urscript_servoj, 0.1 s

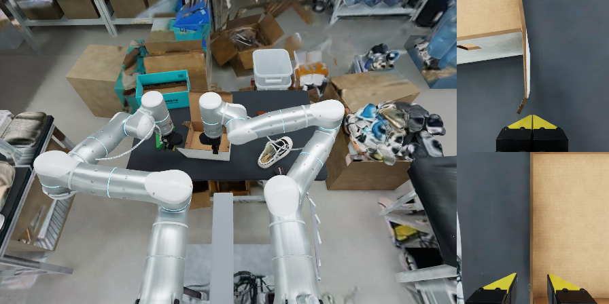R joints -18 38 8 131 -87 12 101, 620 74 99, 1 1 -100, 99 -11 1, 30. L joints 102 87 14 109 83 19 -5, 655 345 72, -1 1 -100, -97 26 1, 0. Camera -117 -18 1266, 53 2 -85, 0 -100 -2
servoj([-0.3179, 0.6702, 0.1320, 2.2930, -1.5163, 0.2091, 1.7651]) # right
rq_move(166) # right
servoj([1.7815, 1.5211, 0.2509, 1.9078, 1.4537, 0.3303, -0.0947]) # left
rq_move(255) # left

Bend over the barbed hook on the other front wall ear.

servoj([-0.3191, 0.6679, 0.1221, 2.2936, -1.5221, 0.2163, 1.7681]) # right
rq_move(165) # right
servoj([1.7766, 1.5173, 0.2555, 1.9035, 1.4595, 0.3349, -0.0982]) # left
